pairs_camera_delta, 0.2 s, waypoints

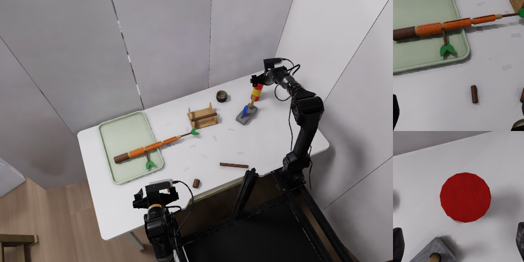R 335 -255 1447, -8 -5 100, 99 -13 7, 89. L -156 223 1094, -14 -34 93, 98 -18 9, 100. Camera 1292, -1 -53 -85

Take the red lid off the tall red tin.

R: position x=+2 y=-7 z=+9 rotation rx=+0.7 ry=+0.1 rz=+0.3 grip=-1
